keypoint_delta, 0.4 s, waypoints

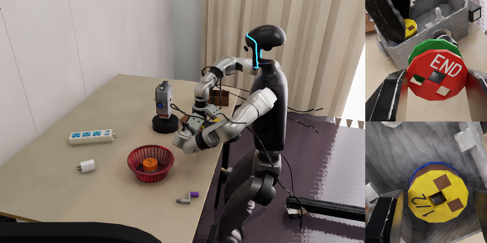R 74 706 1149, 0 100 0, -56 0 -83, 48. L 56 659 1019, 38 39 84, 83 26 -50, 38. Camera 756, 0 51 86, 100 0 0

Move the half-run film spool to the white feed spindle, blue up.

R501502501496501496501500503 L500500500468490519532510481
